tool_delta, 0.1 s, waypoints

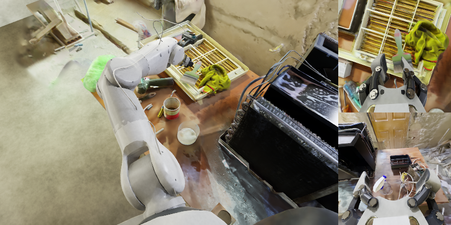R 601 464 -227, 78 27 57, 59 1 -81, 126. L 93 751 809, 39 74 54, 81 1 -59, 37. Camera 865, 0 83 56, 100 0 0

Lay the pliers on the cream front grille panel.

L463485469500499502505
